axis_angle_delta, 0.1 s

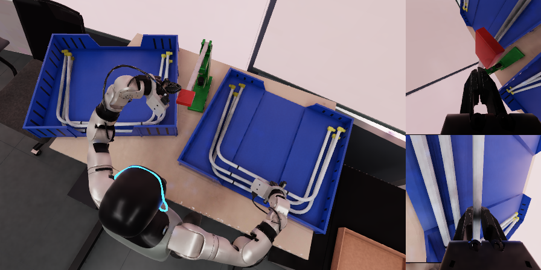R 323 -345 53, 60 13 -79, 80 -3 60, 13. L 384 90 351, 63 -60 -50, -27 44 -86, 0. Camera 20 -142 964, 38 14 -92, 43 -90 4

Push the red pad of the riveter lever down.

right position: 0.4 2.1 4.7; rotation: 0.30 -0.95 0.11 3.7; gripper: 0.0
left position: -0.7 -1.7 -0.3; rotation: 0.00 -0.29 -0.96 7.0
